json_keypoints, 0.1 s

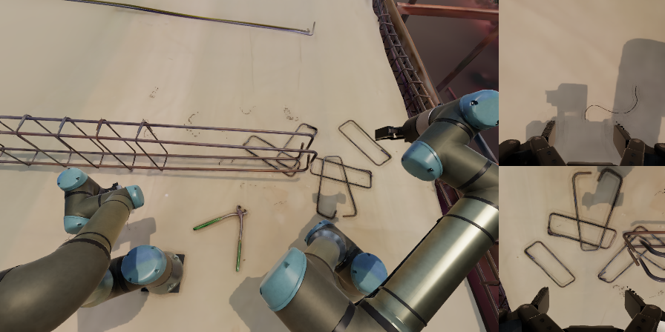R 371 -409 409, 45 2 -89, -1 100 1, 88. L 216 578 44, 0 0 -100, -88 -47 0, 70. Camera -108 21 1030, 50 1 -86, 4 -100 1
{"right": {"points": [317.4, -411.3, 516.5, 371.8, -463.2, 408.6, 370.5, -355.6, 409.9]}, "left": {"points": [215.9, 578.3, 164.4, 175.8, 557.2, 44.6, 255.3, 599.1, 44.3]}}

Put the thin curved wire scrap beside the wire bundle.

{"left": {"points": [214.8, 576.7, 155.4, 193.3, 565.5, 35.5, 235.6, 587.7, 35.4]}}
